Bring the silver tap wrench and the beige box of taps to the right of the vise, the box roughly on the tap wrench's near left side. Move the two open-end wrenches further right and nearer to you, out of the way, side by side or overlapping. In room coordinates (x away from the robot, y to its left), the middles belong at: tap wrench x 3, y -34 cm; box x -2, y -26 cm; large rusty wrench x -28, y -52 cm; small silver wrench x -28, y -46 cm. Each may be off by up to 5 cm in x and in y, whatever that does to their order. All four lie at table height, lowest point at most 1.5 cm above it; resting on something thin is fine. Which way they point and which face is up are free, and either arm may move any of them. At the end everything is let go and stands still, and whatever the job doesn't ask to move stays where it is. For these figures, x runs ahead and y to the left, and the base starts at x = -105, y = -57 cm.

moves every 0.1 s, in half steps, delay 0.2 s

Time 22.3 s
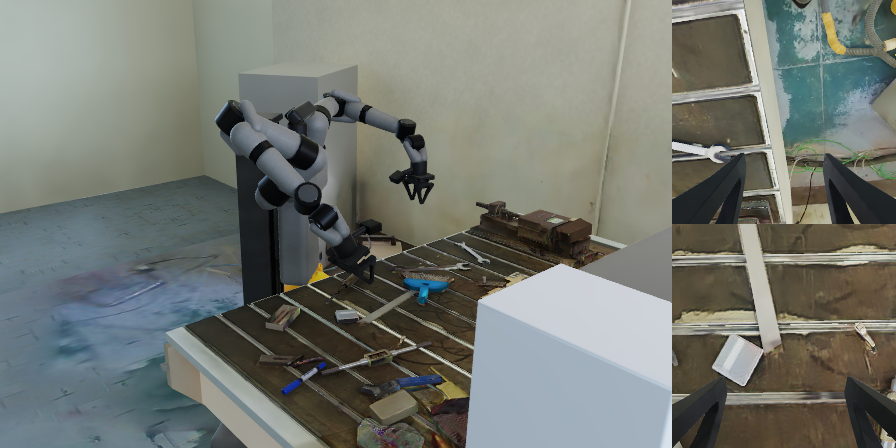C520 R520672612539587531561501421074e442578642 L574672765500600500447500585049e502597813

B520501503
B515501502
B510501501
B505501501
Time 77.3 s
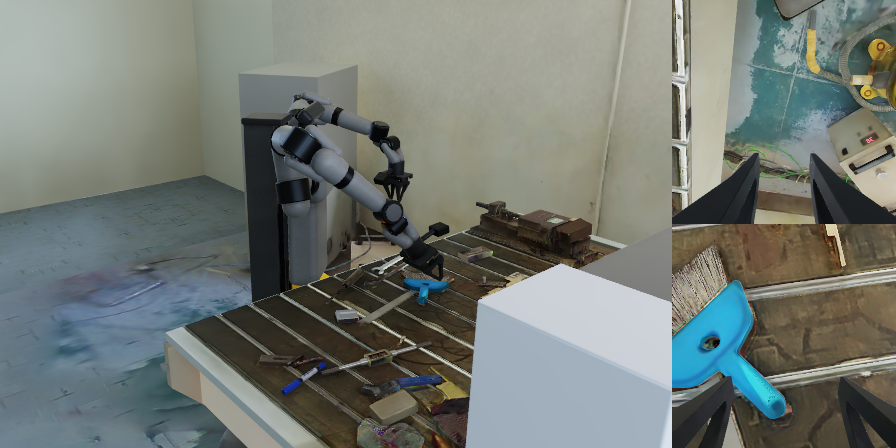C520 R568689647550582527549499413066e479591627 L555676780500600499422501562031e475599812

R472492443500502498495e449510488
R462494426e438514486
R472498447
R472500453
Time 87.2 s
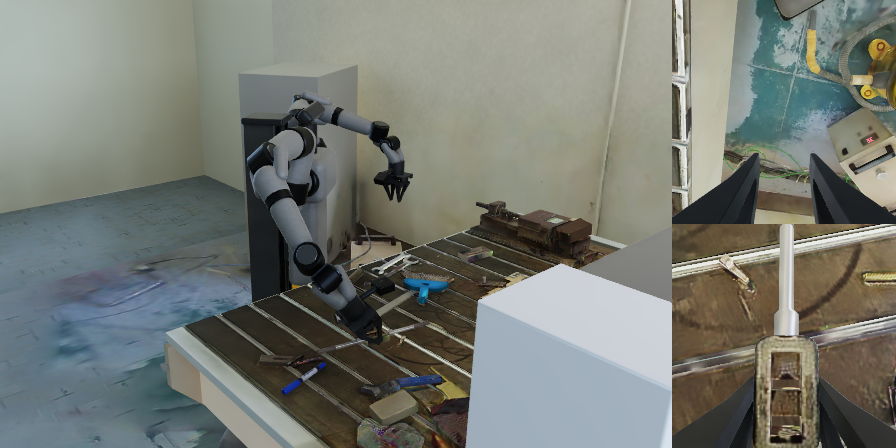C520 R526693574550583526545501411036e461600622 L555676780500600499422501562031e475599812

R544494554
R546492556500498500490
R530494535
R532494536
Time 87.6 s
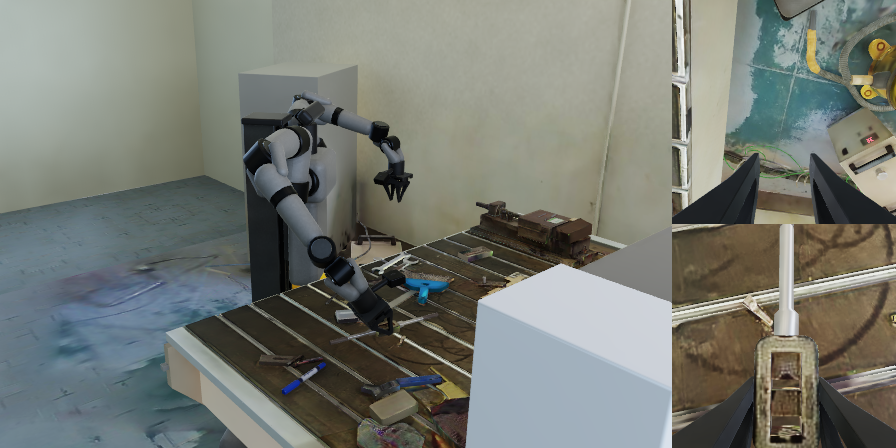C520 R534693585550582526545501411036e459598623 L555676780500600499422501562031e475599812

R539498549
R550496565
R538496543
R537492539
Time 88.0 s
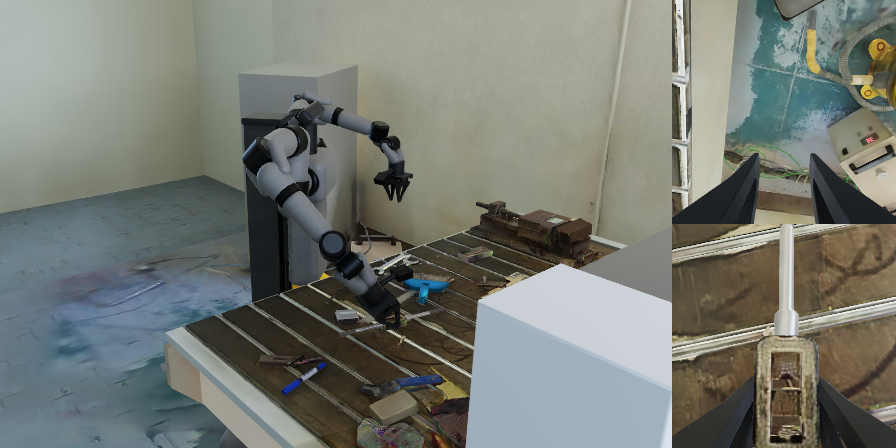C520 R540693594549583526545501411036e459598624 L555676780500600499422501562031e475599812

R540496547500500498490
R550494565
R539494549
R535494542
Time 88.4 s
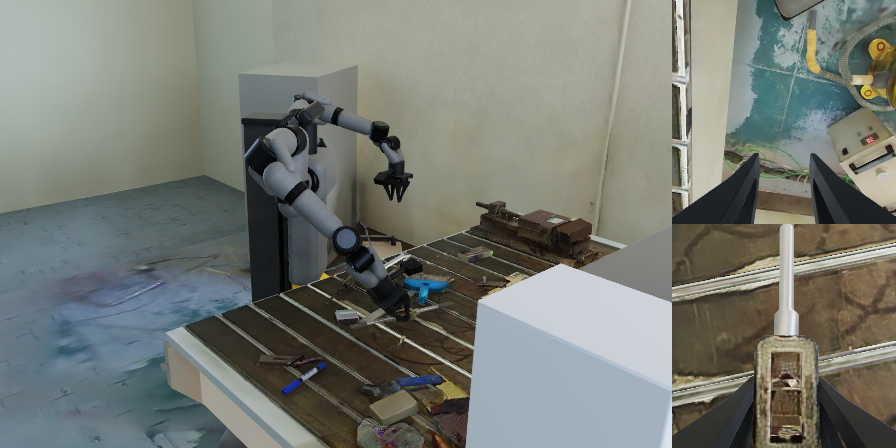C520 R547693604550583526546500411036e461597624 L556676780500600499422501562031e475599812

R542492544
R554490564
R545488550
R540490543500496498490
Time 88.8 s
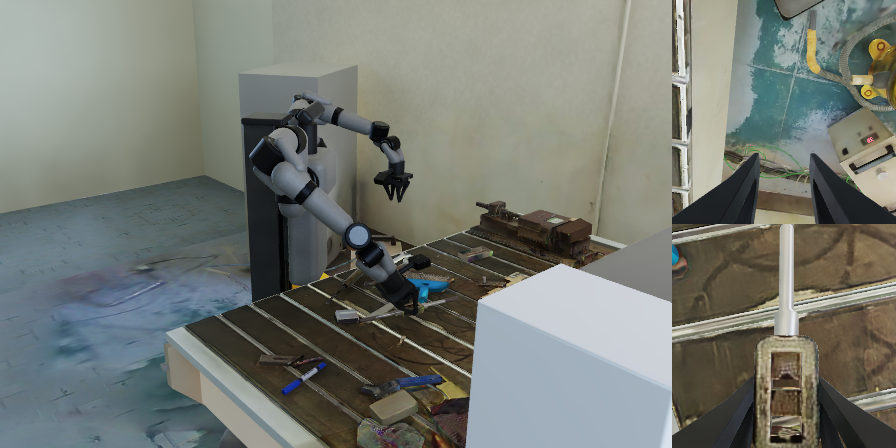C520 R554694613550583526546501411036e464597623 L556676780500600499422501562031e475599812

R541494549
R552492561
R542492554e525506493
R537496547e525508491
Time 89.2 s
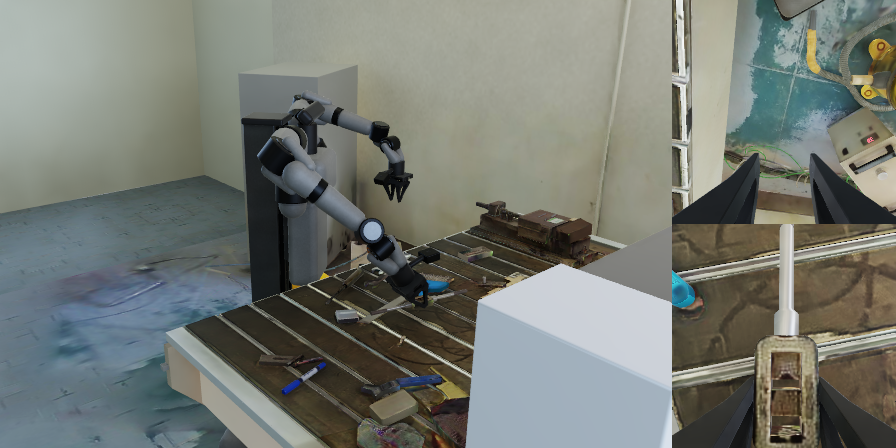C520 R561693621550583526547500412036e469597623 L556676780500600499422501562031e475599812

R534502546
R537506558
R537496549
R540490553
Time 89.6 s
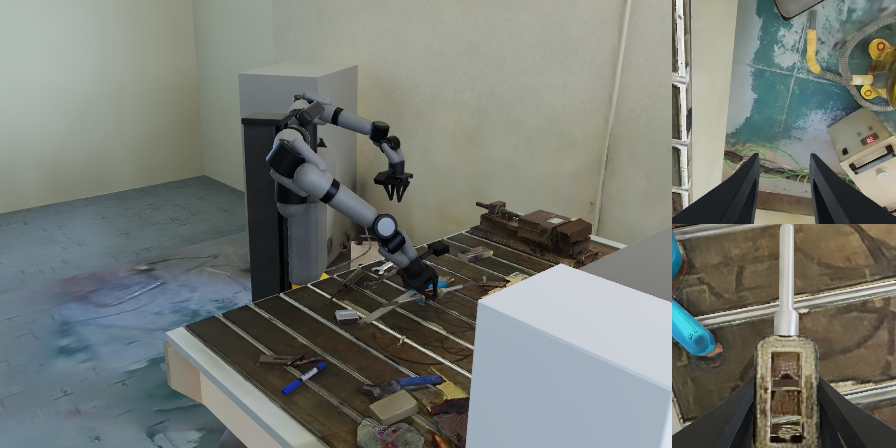C520 R567693630549583525546500411036e475598622 L556676780500600499422501562031e475599812

R542496554
R548496563500498500490
R536496554
R533496548
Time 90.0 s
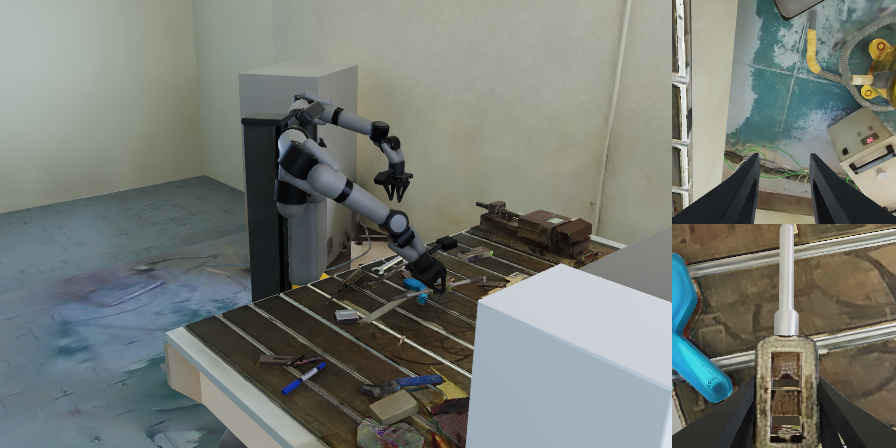C520 R575693640550583526547499412036e482599622 L556676780500600499422501562031e475599812

R537498551
R549496567
R537494551
R532498546502498500490
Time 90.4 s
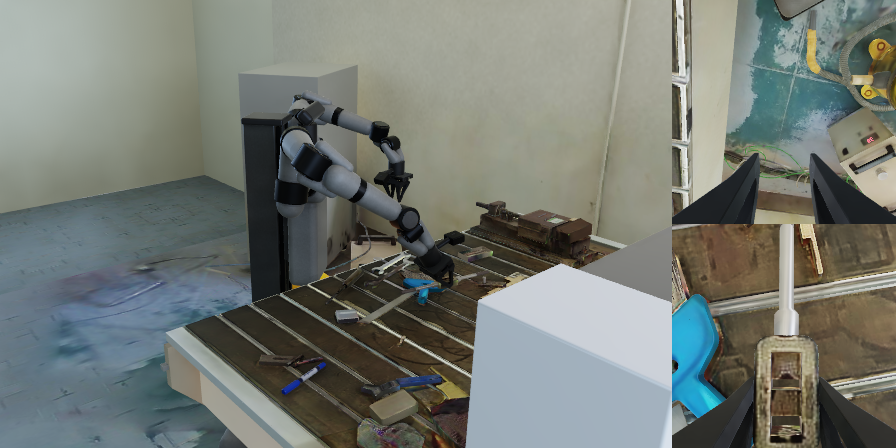C520 R582692651550583527548500412036e490601623 L556676780500600499422501562031e475599812

R539500549
R550496563
R534494554
R532498553
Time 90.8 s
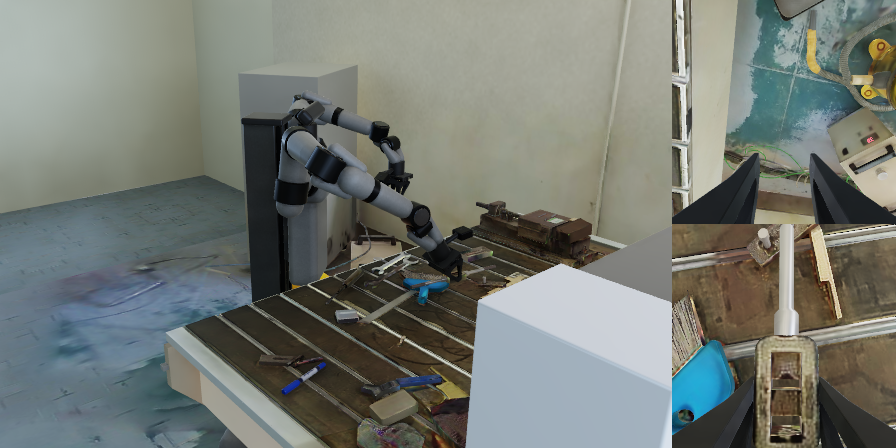C520 R590692659550582527548499412036e499603625 L556676780500600499422501562031e475599812

R539500551500500502490
R550494563
R532492557
R530498553
